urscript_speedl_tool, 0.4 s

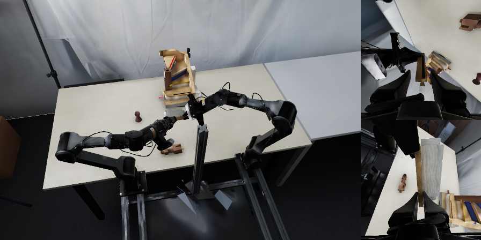R 27 909 752, -66 74 12, -33 -43 84, 10. L -43 872 692, 56 38 74, -65 75 11, 43. Camera 1146, 0 78 63, 100 0 0

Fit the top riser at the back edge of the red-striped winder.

speedl(in_tool([0.000, 0.000, 0.000, 0.00, 0.00, 0.00]), a=5) # right
rq_move(255) # right
speedl(in_tool([0.000, -0.002, 0.014, 0.00, 0.00, 0.00]), a=5) # left
rq_move(142) # left
